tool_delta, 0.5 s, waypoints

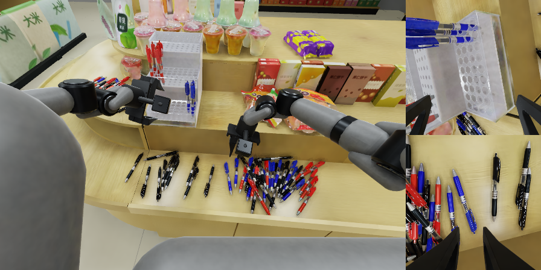R 108 525 420, -23 95 -22, -96 -18 23, 24. L -144 389 517, 43 67 61, -25 73 -63, 90. Base. Camera 663, 0 72 70, 100 0 0

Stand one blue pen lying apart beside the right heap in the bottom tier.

R486490565528484474501 L447498473502541450501 B500500500
